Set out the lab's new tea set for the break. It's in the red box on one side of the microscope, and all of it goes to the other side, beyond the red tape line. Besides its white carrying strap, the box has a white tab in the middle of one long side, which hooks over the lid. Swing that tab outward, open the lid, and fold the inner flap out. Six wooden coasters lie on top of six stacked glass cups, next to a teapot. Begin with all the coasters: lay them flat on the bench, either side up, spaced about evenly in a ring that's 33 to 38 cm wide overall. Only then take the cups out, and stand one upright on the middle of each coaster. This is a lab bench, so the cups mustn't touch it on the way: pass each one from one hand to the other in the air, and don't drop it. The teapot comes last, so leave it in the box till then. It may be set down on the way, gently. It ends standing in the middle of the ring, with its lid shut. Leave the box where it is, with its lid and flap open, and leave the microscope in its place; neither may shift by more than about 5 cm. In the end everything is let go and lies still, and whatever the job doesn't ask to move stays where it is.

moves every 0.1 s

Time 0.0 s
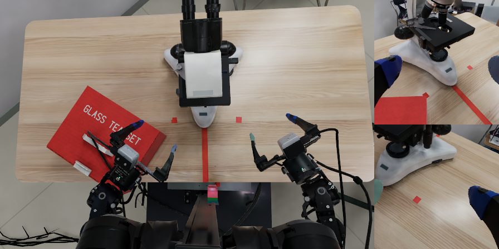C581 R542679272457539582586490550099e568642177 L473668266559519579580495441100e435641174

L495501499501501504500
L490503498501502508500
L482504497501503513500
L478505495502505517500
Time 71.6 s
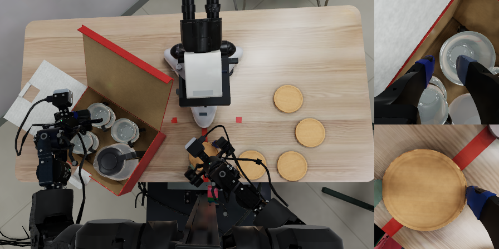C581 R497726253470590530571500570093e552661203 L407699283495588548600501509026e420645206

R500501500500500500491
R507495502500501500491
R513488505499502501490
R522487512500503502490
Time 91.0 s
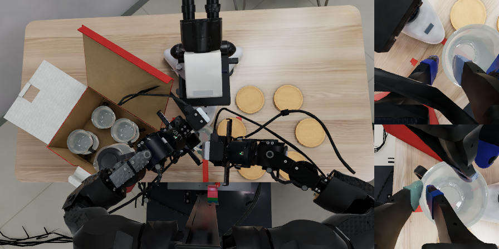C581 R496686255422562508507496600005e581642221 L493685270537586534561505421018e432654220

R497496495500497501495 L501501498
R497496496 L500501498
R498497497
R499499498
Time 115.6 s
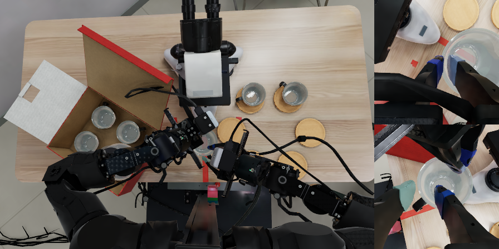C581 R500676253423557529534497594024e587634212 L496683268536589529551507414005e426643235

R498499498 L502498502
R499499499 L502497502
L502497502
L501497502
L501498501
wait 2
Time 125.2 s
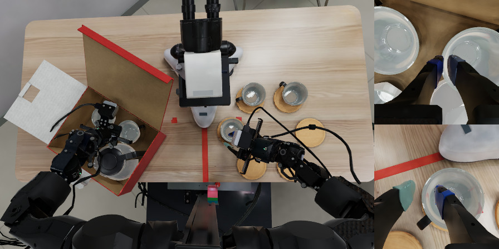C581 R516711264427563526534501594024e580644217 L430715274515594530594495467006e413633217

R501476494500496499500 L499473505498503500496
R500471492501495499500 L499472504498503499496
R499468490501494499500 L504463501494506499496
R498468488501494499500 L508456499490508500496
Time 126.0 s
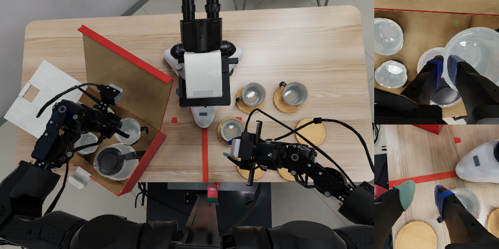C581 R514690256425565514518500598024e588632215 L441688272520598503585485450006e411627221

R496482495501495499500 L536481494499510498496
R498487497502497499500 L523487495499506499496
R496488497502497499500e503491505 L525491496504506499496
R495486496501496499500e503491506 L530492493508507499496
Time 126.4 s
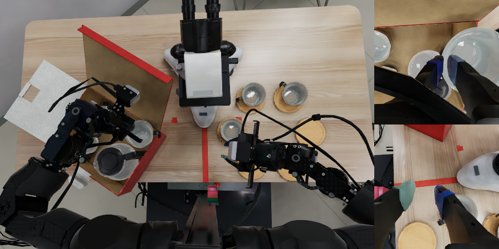C581 R512685254425565511513498599024e589629216 L451683270520598504581486442006e412629222

R495486495501495499500 L534493491509509498496
R493488495501495499500 L535496490510509498496
R491491494500494498500 L536499491512508498496
R491492496500495499500 L533499492511507497496
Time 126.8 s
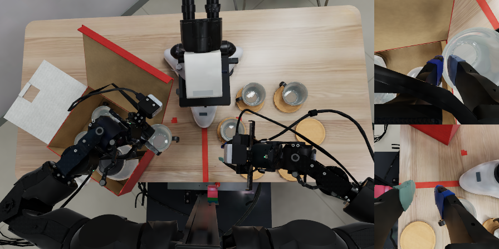C581 R510681252426567507506497600024e589629218 L465682268523596517574494433006e414632222

R490493497501495500500 L533502493509506497496
R489494497501495500500 L535504496510506497496
R489494497500495500500 L536504495508506496496
R490496497500496500500e497501510 L533504495505505496496
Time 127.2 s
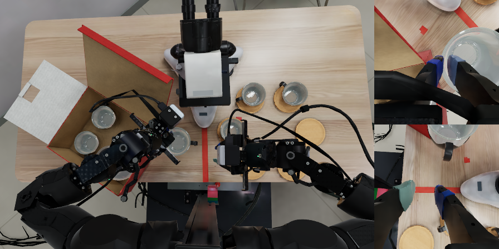C581 R506679251426568503500496600024e588631220 L478683267527592527568501427006e417638224

R493499498500497500500e498499510 L530504498503504496496
R494500499 L528504498502503496496
R495499500500498500500 L521504500502502498496
R496500500 L516503500501502498496
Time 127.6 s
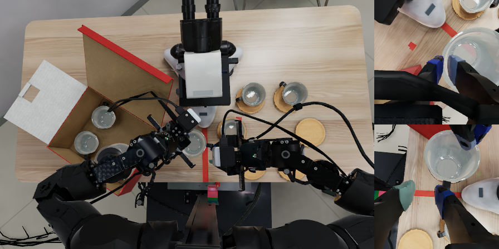C581 R503679251426567500497496600024e587631223 L488685266533590528565500424006e422643227

L509502500
R498501500500499499500 L507501502
R497501500 L508501502
R496500499500498500500e499498507 L509501501501501499496
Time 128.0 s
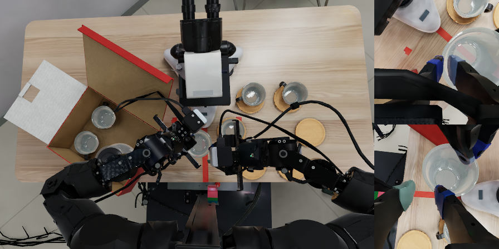C581 R502679250427568499495496600024e586632224 L491685266534590528564499423006e425645229

R497501499e499497507 L508501501
R498501501500499500500 L507501502
R497501501 L508501502500501500496e504499508
R497500501500499500500 L505501502e502498507
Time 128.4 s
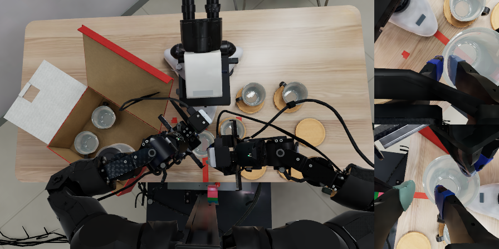C581 R501679250426568498493496600024e586632225 L494686266534590528563500422006e426646231

L503500502
hold
hold
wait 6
R497504500
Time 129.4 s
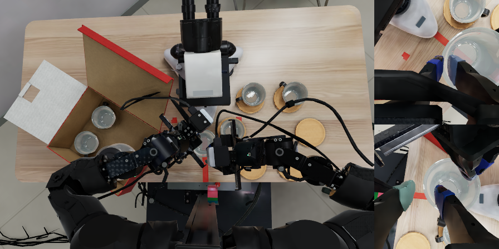C581 R501679251427568497493496600024e586633226 L494686266535590528563500422006e427646232

R494508500
R493509500
R495507501
R496507500
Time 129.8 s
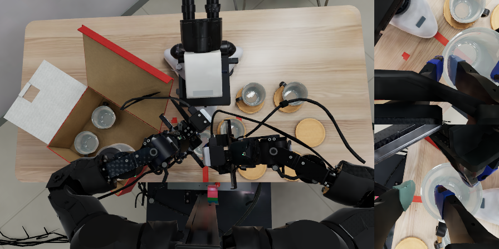C581 R498682251426568497492496600024e584635227 L494686266535590528563500422006e427646232

R497508500
R498509500
R498508500
R498505500499501500475
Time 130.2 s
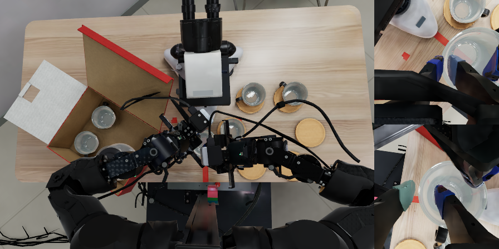C581 R497684251427568497492496600018e583636228 L494686266535590528563500422006e427646232

R499502500499501500475
R500501500500500500488
R500501500500500500495
R500501500500500500495
R500500500500500500495
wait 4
L500500500500500500514
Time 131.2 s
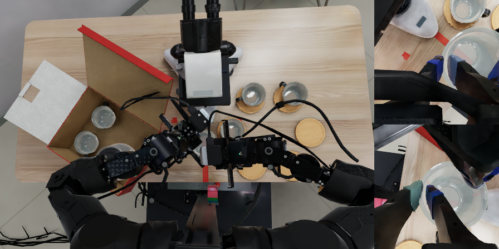C581 R497685251427568497493496600005e582637228 L494686267534590528563500423007e427646232

L500500500500500500514
L500500500500500500510
hold
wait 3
L496492496
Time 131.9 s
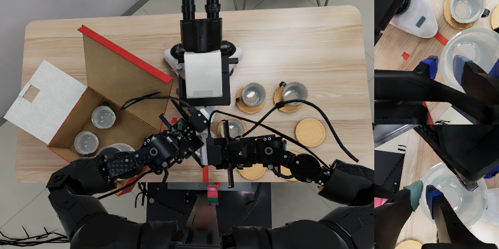C581 R497685251427568497493496600005e583637228 L495686266535590528563499422018e426645231

L492484491
R509503500500503500495 L486483491
R517507501500506501495 L481486493500498499500
R530512502500509500495 L472493499499494500500
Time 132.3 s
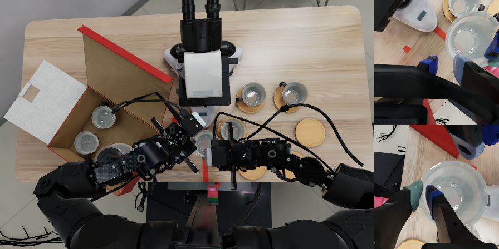C581 R500686250425566500497497600005e584635225 L489680263536589528565498424018e422641229

R536513502500511500495 L466499502497491501500
R529510502500509498495 L474502503498493502500
R528509502500509499495 L476505504498491502509
R531508504500510501495 L474509504497487501509
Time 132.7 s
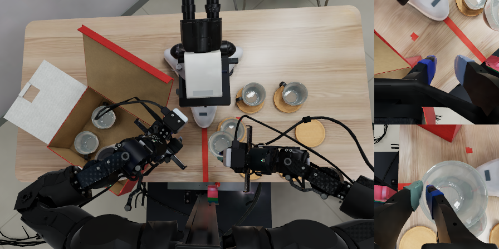C581 R511690251425565509509497600005e589629219 L480680265532590529573496432024e416636223

R533510503500510499495 L473509505497487502506
R534510504500511498495 L474511506497487503500
R535509503500511500495 L472512507498486503500
R534510502500510499495 L474511505498487503500
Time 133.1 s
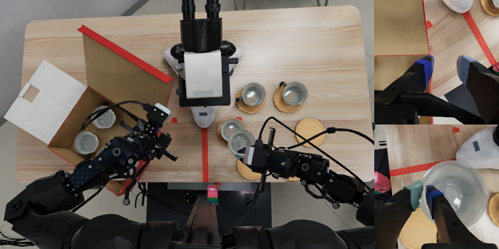C581 R524693253426565520524497597005e592622215 L471684267525592532584496446027e414633219

R535510503500511498495 L473512505497487503500
R536509502499512500495 L471513507497485503500
R534509502499510499495 L472512506498486504500
R535510502499510499495 L471512506499487503500e499501490
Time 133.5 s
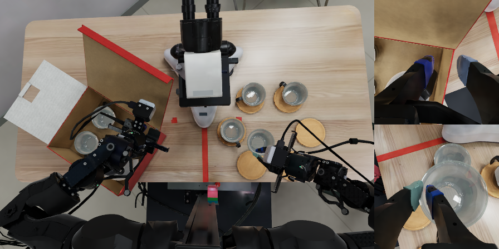C581 R536696254429564530537498593005e593618213 L461689270517593533593497462027e413632217

R536509503500512500495 L468514507499486503500e499501489
R536510502499511498495 L469514506499487503500
R534510502499510499495 L469514505500487503500
R534508503500511500495 L464515507501486503500
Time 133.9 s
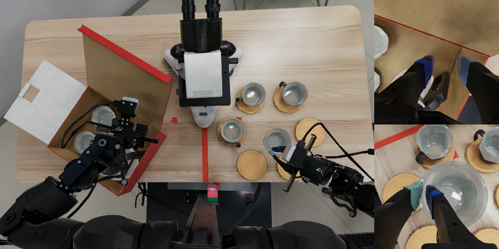C581 R548699256434563540551499586005e593617212 L451694273509593536598499479027e412632214

R535510502500511499495 L462516506500487503500
R533509502500511499495 L462515506501487502500
R533509503500511499495 L462515507502487502500
R533509503499510500495e499507494 L461515506502488502500e502505491
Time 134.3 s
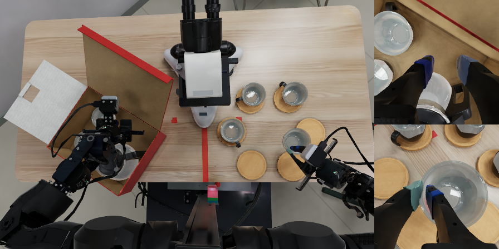C581 R562702257441564549563499578005e593618212 L436699276500592539600501497027e412632212

R521506501499506500495e499506494 L474510503501492501500e502506493
R521505503501507500495 L476511504502492501500
R525505504501509501495 L472513506503490500500
R532508503500511500495 L464516505503487500500
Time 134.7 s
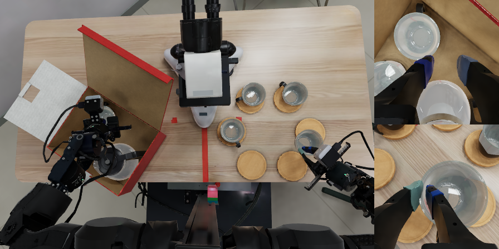C581 R571705257446564555571500570005e593620210 L425703278494590543599502510027e413634210

R521505503500507500495 L476510503501492501500
R517504503500506500495 L480510501500493500500
R517503504501506501495 L480509504502492500500
R519504504501506500495 L477509504502492501500e507512497
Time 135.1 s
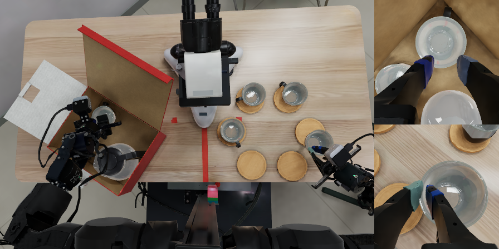C581 R578707258450564559577500564005e592623210 L417707280489589544598502521027e414636209

R516503503500505500495 L483507503501494500500e507512498
R512502503500505500495 L486507501500494499500
R509501504501504500495 L489505499500496500500
R507500503 L491504500500497500500
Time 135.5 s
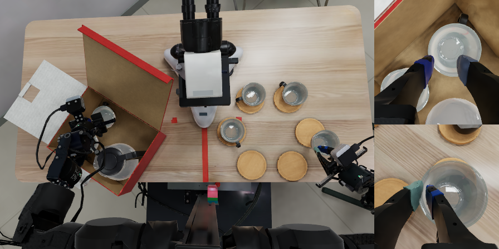C581 R582708258453564561580501560005e591625210 L412709280486589544596501528027e416639209

R508500503501503500495 L492503502500497500500
R509501503501503500495 L493504502500497500500
R508501503501503500495 L493503501501497500500
R508501503500503500495 L492503501500497500500
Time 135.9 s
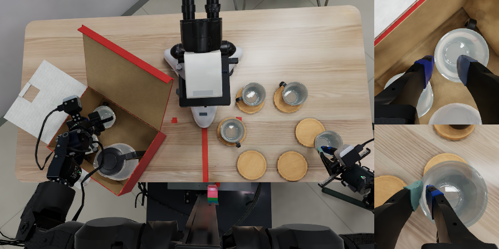C581 R585709258455564563582501558005e591626210 L409711281484588544595501532027e417640210

R507500503 L493503501
R505499503 L497502501
R502499503
R501498504
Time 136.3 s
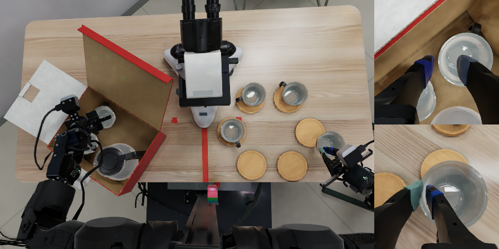C581 R586709258456564563582501557005e591627210 L408711282484588544594501533027e417641210

R501498504
R501498503
R501498503
R500499503
R500499502
hold
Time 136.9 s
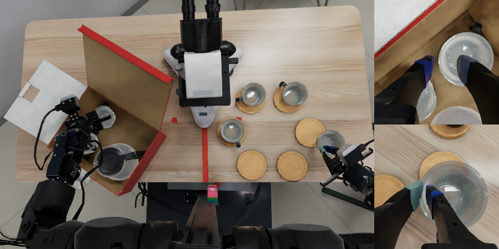C581 R586709258456564563583501556005e591627210 L408711282484588544594501533027e417641211

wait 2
R493503508 L499507499
R487506515 L499514499501500501500
R480509523 L499516499
R478512525 L500515499
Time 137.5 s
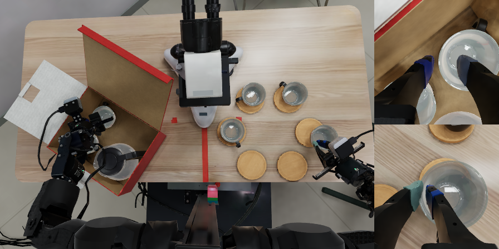C581 R581712264456564563583501556005e590630211 L408716282484588545594501533027e419643211

R485513518 L498512500
R493513511 L499511500
R501508504500501499514 L499506500500500501473
R500503501500500500513 L500502500500500500473
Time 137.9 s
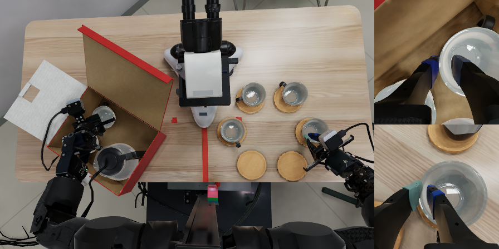C581 R578716269456563564583501556011e587635213 L408719281483588545594501533010e420645212

R500502498500500500510 L499500501500500500486
R499502498
R499503497
R499502498
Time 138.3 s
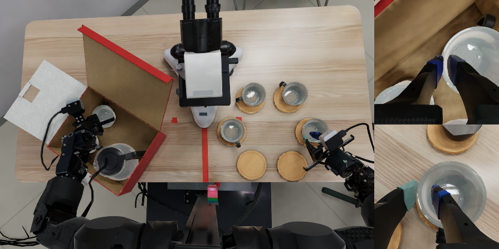C581 R578715269456562565583501555017e587635213 L407719282483588545594501533005e420645212

R500502498
R496496497499497499507 L499492497500501500496
R491490496499495499507 L499485495499502500496
R485484496500493500505 L498478493498504500496
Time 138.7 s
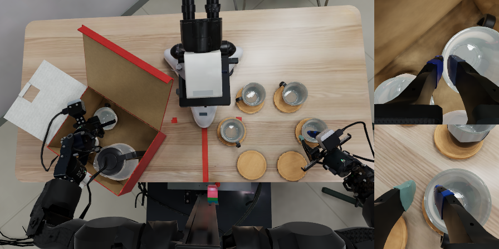C581 R575713269454562563581501559023e588633213 L409717279486589543595500530005e419643211

R485484495500493499500 L496473495499505501496
R477483494500491499500 L499468495497510499496
R472481493500490499500 L501466494495514497496
R469480493500490499500 L500467495493515496496
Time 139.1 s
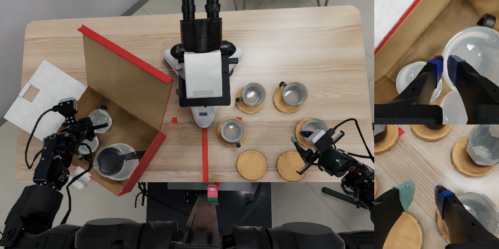C581 R566706267448563558573499568024e591626212 L409706277495592538599498517005e413634208

R468481493500489499500 L501471496491514495496e493485501
R479488495500493500500 L500483499495508497496e499497500
R480488496500494500500 L502484501498506497496
R475485496500492498500 L508484494494509495496
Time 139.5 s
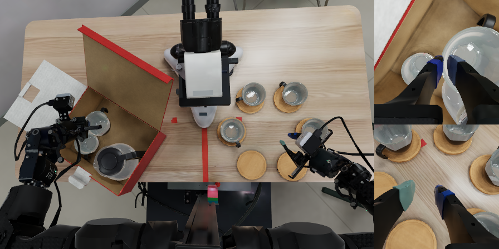C581 R556702264442564551566499575024e592621211 L411699274506596529600492503005e411630209

R480487497500493499500 L505487496496507497496
R480487498501493500500 L513484499498507498496
R478486497500492499500 L525481494495509496496e500501497
R479486499501494500500 L521483496497508496496e502506497
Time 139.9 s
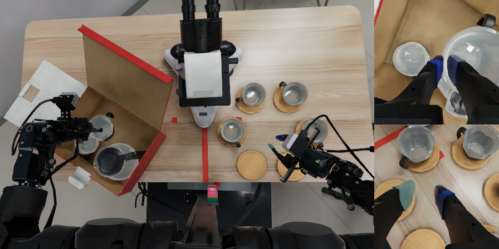C581 R547697262438564544558500582024e593618212 L416692273514597522599488494005e411628209

R483487499501495499500 L523486499500508498496
R483489498501494498500 L531489494498510499496
R478486499501493500500 L536486494499511498496
R487490500501495500500 L522490497500507498496
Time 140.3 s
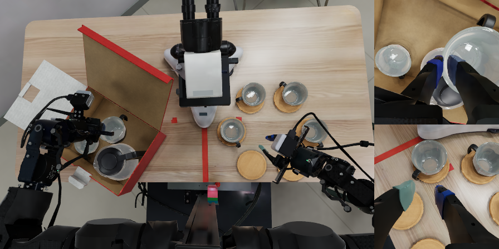C581 R539693261435564540552499586024e593617212 L428688271519596519597484481005e411629208

R487490499501495499500 L522490497501508499496e503507499
R484490497501494498500 L527488494501510501496e503507499
R477486498501493500500 L538486495503512499496
R486491499501496500500 L523491496501508499496
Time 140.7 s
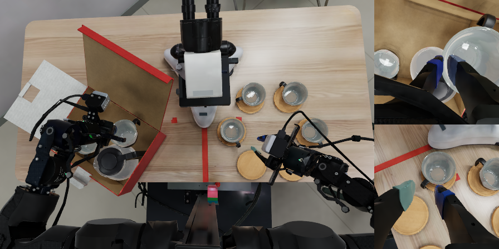C581 R533690260433565535545498589024e593617212 L438684269521596517594485468005e412631208

R485490499501495500500 L522493495502508499496
R481490497500494499500 L529493492503511500496
R477486498501493500500 L537492490503513499496
R475486497501493501500 L537494490504513498496
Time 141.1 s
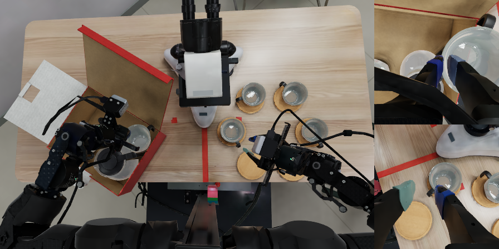C581 R527686259432567530538497592024e593618213 L449682266524596517588486455005e412632209

R475487497501493500500 L537496491505512498496
R474487497501492500500 L538498489505512498496
R474487497501492501500 L539501491506511497496e504508507
R475488497501493501500 L539504492506511497496e506509507
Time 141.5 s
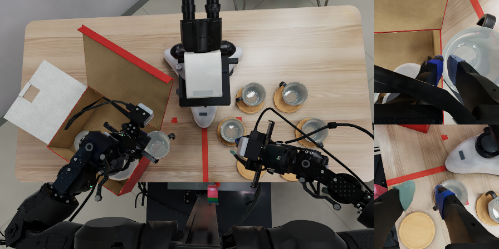C581 R518683257430567523528496596024e592622214 L463682262529594519580488441005e414636211

R475488496500493500500e494519503 L538505493506511497496
R484491498500496501500e496514501 L525502495504506497496
R484493497501496501500 L525502499505505496496
R482497494500494499500 L531504502508506496496
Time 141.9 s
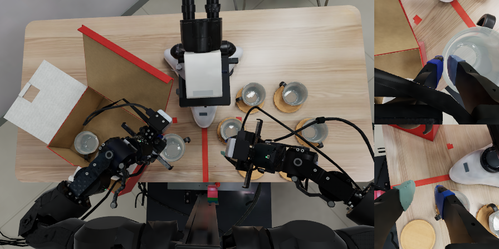C581 R511680256429568519522496597024e590628216 L474684262533591524573491432005e418642213

R477495494500493501500 L537505499507508495496
R482496496500495501500 L531503504507506496496
R486498495500496500500 L525501509507504496496
R488498495500496500500 L520500510506503497496
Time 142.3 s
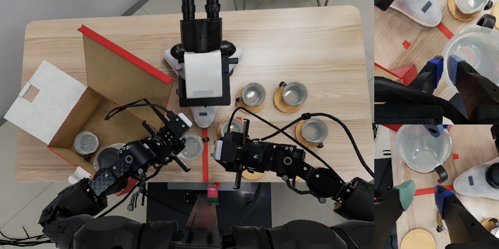C581 R505679255428568515516495599024e587633218 L486686264540587530567494426005e423648215

R490498496500497500500 L515500508504503498496
R493499497 L512500506503502498496
R493499497500498500500 L509500506503502499496
R493500497 L508500506503502499496
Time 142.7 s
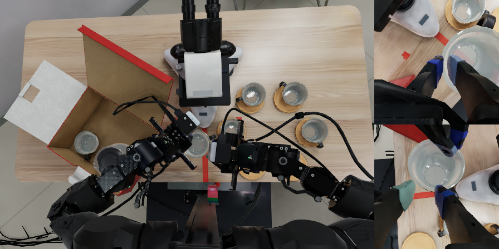C581 R502679254428568513514495599024e586635219 L490686266542585532565496424005e426651217

R493500497500498500500 L507499507503501499496
R494500497 L506499506503501499496
R495500498500498500500 L507499506503501499496
R495500498 L507499506
